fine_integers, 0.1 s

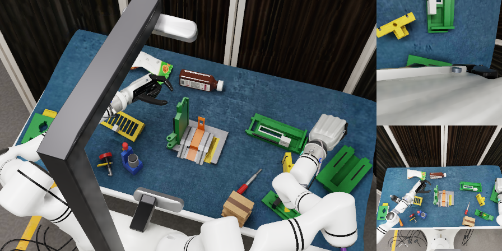R 506 -409 200, 30 0 -95, 95 -11 30, 37, tips -14 73 141, -26 127 140, -27 81 80, -45 84 77, -63 89 72. L 484 83 223, -2 -100 -4, 100 -2 -1, 41, tips 11 74 141, 25 131 141, 30 85 81, 49 88 78, 67 93 74. Camera -295 -242 1502, 47 16 -87, 31 -95 0
50615,-40922,19982,21694,19518,3318,3686,-1421,7341,14072,-2617,12673,14000,-2723,8063,8029,-4520,8413,7689,-6317,8859,7176,48350,8271,22261,12481,12352,-12122,4088,1148,7375,14115,2482,13061,14060,3044,8528,8106,4879,8837,7843,6653,9321,7398

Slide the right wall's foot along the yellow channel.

52076,-39389,17762,21946,19545,2014,3472,-1418,7413,14047,-2617,12675,14001,-2722,8063,8027,-4520,8413,7688,-6316,8859,7174,48944,10398,23392,13101,13205,-11352,4731,1142,7445,14094,2481,12993,14044,3044,8528,8106,4878,8837,7840,6653,9321,7398
